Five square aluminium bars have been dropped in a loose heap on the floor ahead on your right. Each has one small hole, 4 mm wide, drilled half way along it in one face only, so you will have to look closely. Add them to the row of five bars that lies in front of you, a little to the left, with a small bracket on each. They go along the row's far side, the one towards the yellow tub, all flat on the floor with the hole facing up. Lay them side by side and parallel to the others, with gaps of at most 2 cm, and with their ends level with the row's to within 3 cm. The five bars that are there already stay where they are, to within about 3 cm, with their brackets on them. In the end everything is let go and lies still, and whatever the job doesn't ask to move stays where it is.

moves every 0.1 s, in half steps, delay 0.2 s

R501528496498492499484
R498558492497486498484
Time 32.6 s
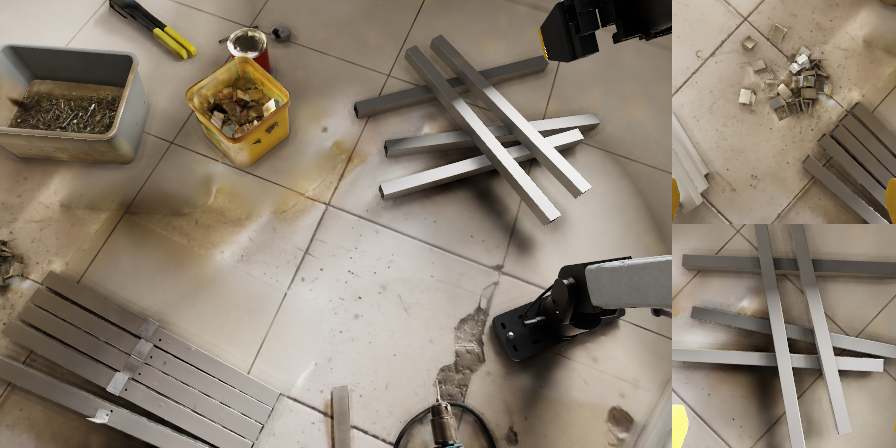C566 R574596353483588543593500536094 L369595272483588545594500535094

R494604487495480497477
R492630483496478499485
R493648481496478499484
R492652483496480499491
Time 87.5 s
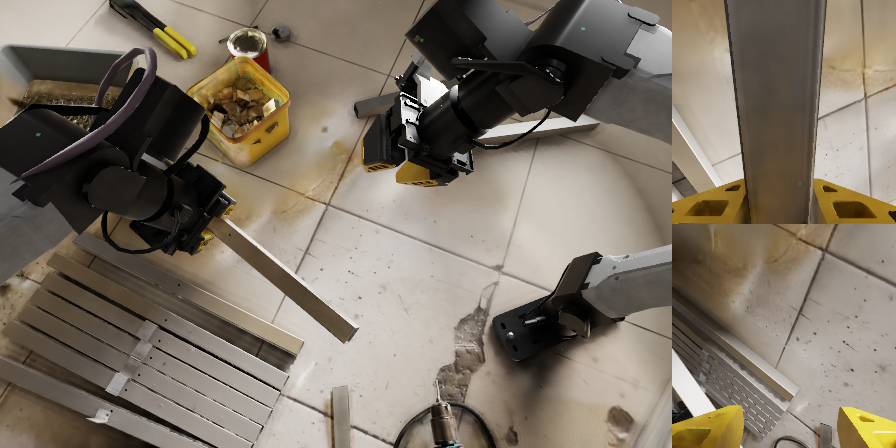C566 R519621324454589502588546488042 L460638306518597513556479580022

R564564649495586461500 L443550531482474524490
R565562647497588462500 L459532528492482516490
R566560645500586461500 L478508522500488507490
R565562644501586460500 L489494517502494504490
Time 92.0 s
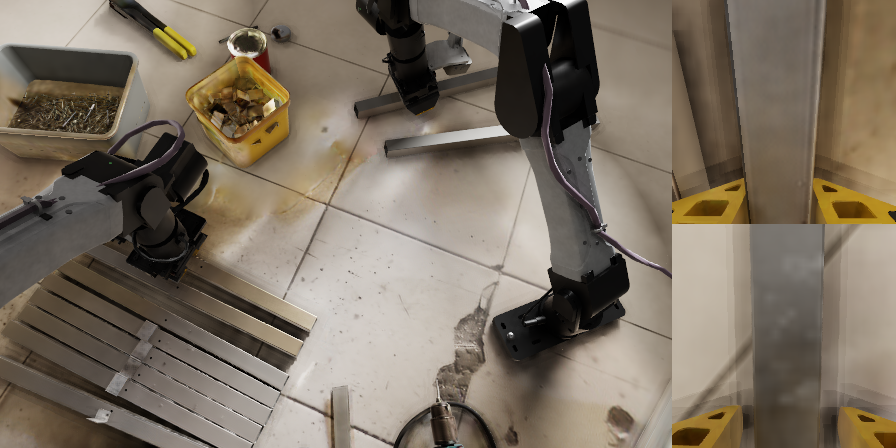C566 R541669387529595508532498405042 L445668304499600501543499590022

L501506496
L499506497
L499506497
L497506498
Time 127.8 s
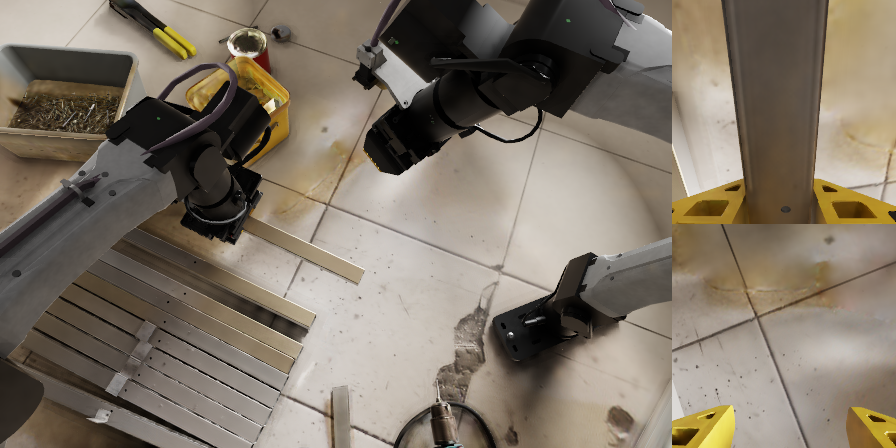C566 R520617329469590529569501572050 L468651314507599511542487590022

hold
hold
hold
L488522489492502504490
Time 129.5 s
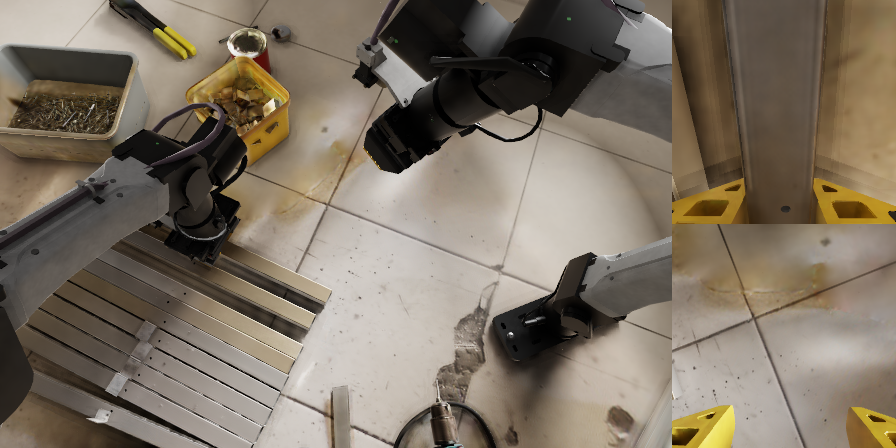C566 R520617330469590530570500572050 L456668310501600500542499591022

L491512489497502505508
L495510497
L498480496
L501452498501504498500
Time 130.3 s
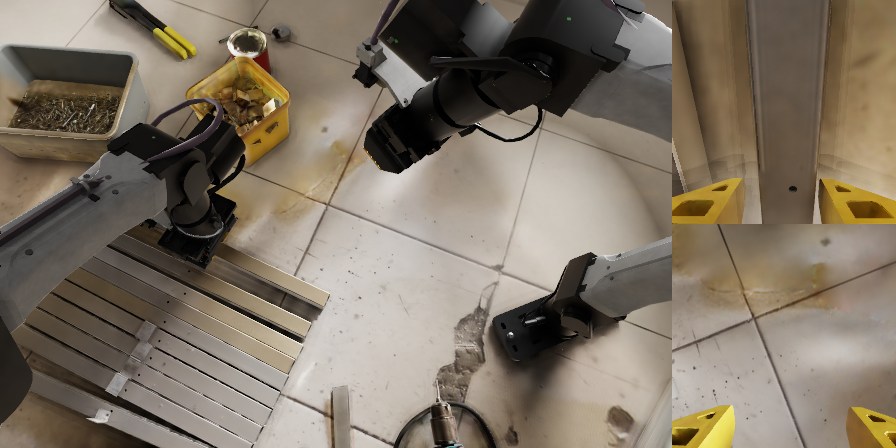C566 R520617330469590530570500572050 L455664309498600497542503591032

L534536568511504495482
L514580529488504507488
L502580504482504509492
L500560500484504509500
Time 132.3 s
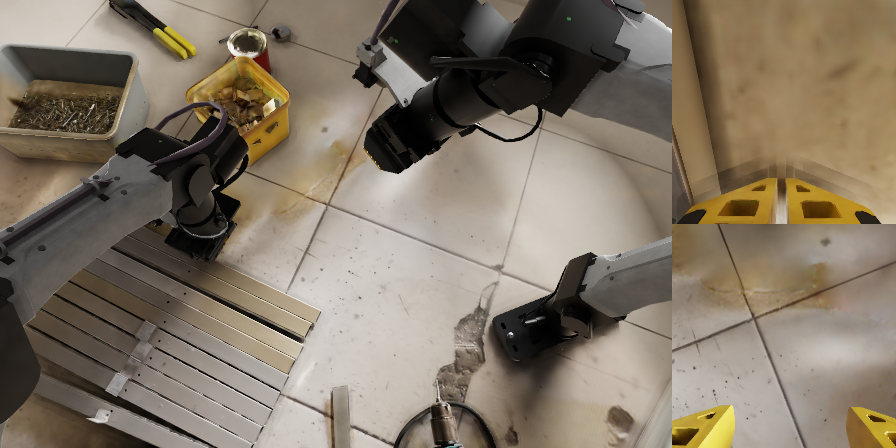C566 R520617330469590530570500572050 L456669311500600499542501591002

L502502494
L502502497
hold
hold
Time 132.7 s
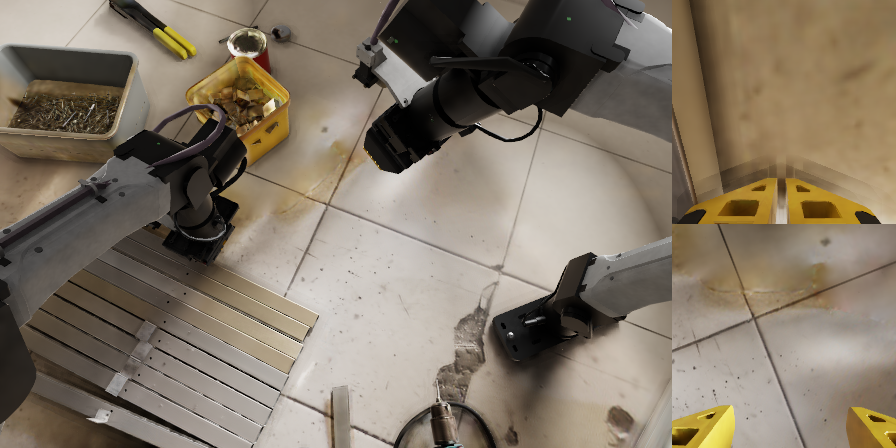C566 R520617330469590530570500572050 L455669310499600499542501591002

L504482505
L505462511501500498500
L507432519
L512408532507498497500
L496386509511500495519
L475378483514500493519
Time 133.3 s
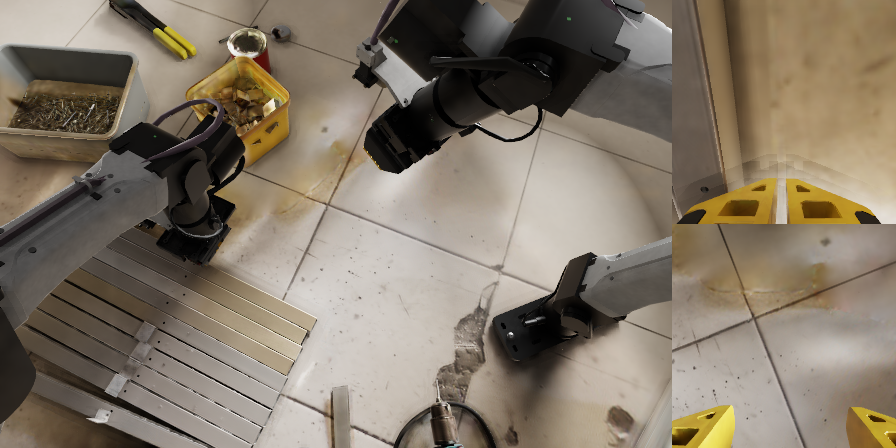C566 R520617330469590530570500572050 L454661308497600494543507590002

L453374452518500491535
L442356439525498488526
L439358433528498487537
L438370427524498490525
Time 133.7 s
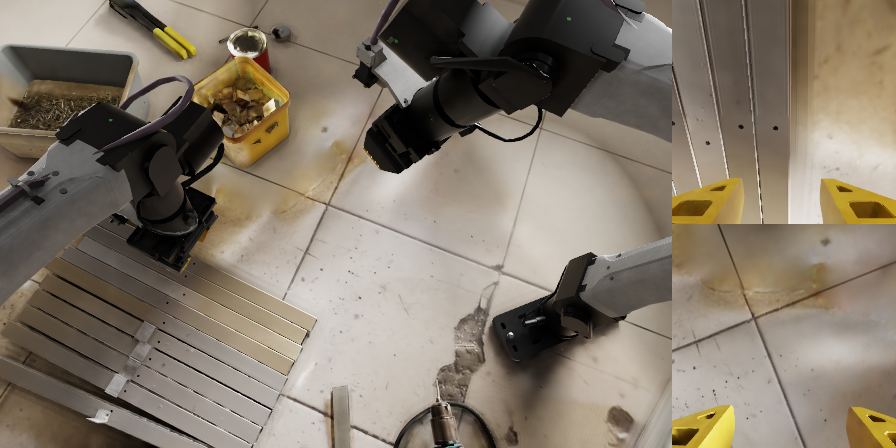C566 R520617330469590530570500572050 L448646299499600497543503590046

L442394435520500492529
L450408442516500494518
L465432462513500494514
L475450476509500497506
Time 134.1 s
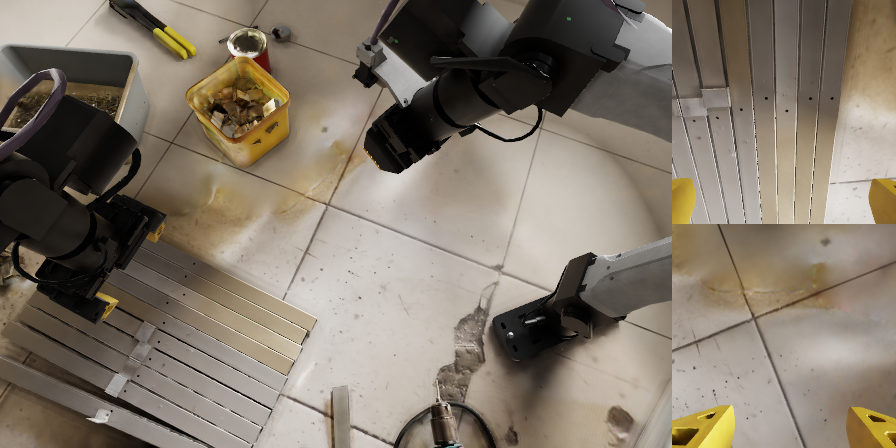C566 R520617330469590530570500572050 L438628287503600507542492590087

L486468493507500497500
L491480499506500499500
L496482502507498497500
L496482502507498497500
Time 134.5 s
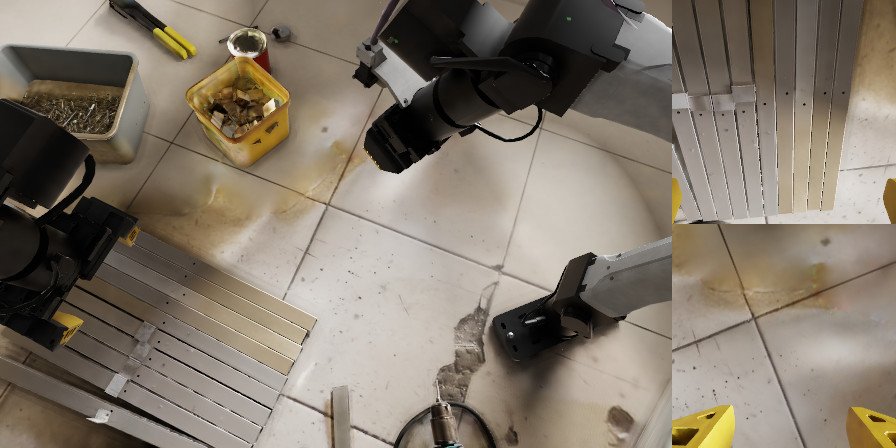C566 R520617330469590530570500572050 L436624284504599509543490590092

L497480505507498497500
L497478505507498497500
L498480506507498497500
L501482506507498497500
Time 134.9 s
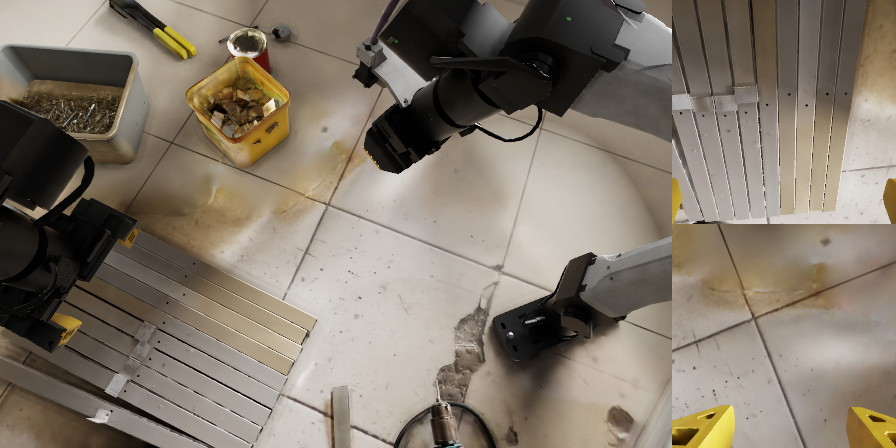C566 R520617330469590530570500572050 L435624283504599509543490590092

L501486506
L501488506
L501492506
L502496504
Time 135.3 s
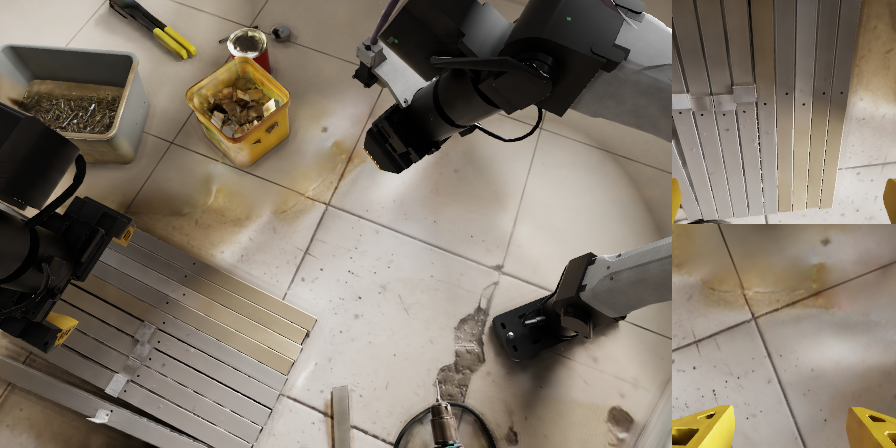C566 R520617330469590530570500572050 L435622283505599511542488590092

hold
hold
hold
hold
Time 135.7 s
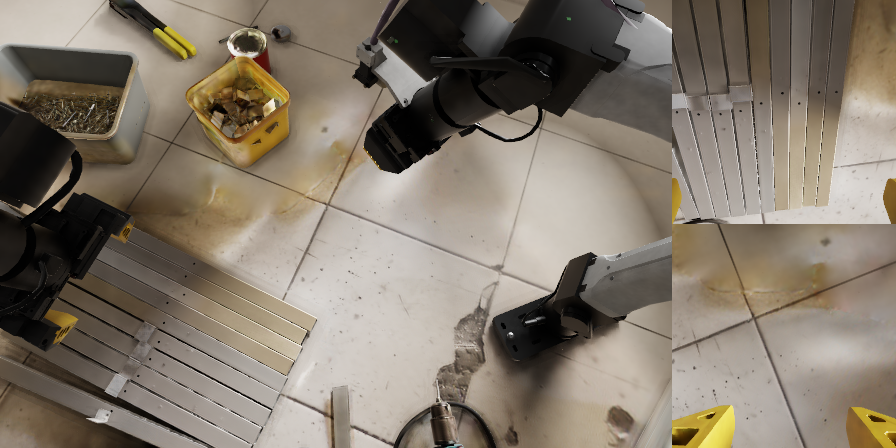C566 R520617330469590530570500572050 L435622284505599512542487590092

hold
hold
hold
hold
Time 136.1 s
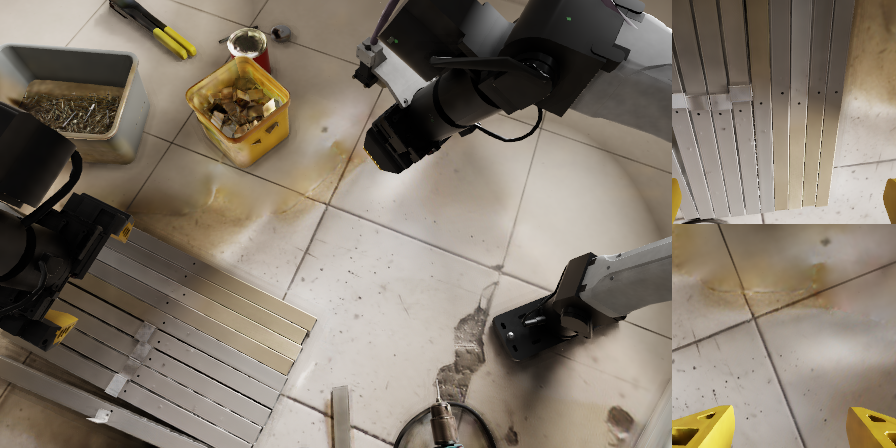C566 R520617330469590530570500572050 L435622284505599512542487590092

hold
hold
hold
hold
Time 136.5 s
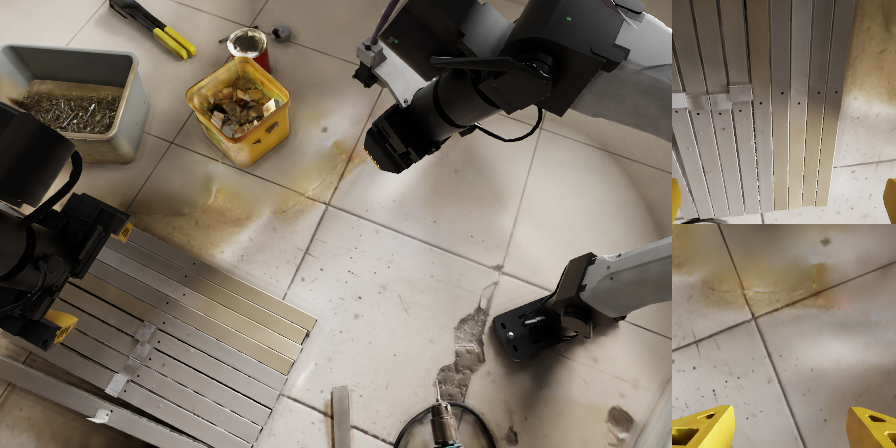C566 R520617330469590530570500572050 L435622284505599512542487590092

hold
hold
hold
hold
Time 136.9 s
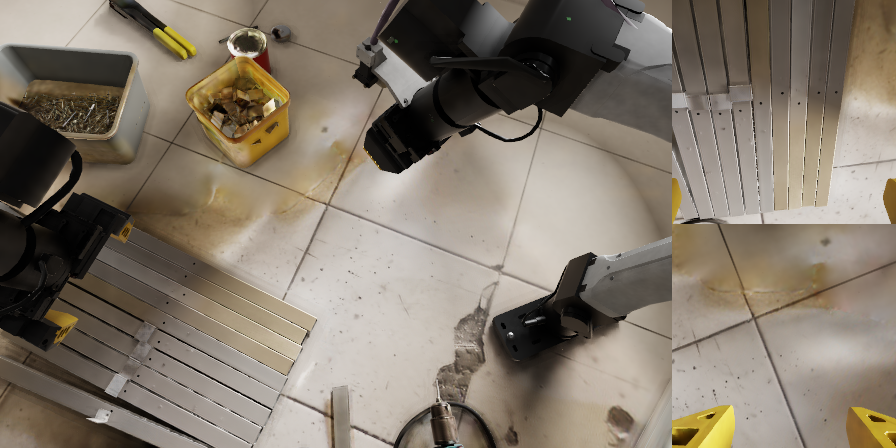C566 R520617330469590530570500572050 L435622284505599512542487590092

done
